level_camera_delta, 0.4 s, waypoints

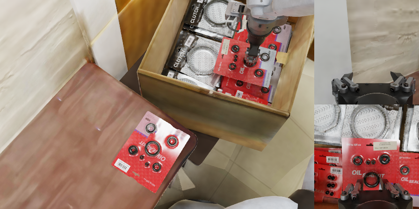R 287 924 498, 11 99 0, 26 -3 97, 39. L -411 705 27, -39 27 88, 91 -1 41, 90. Camera 857, 0 94 35, 100 0 0

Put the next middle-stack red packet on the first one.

R421364506500470500486
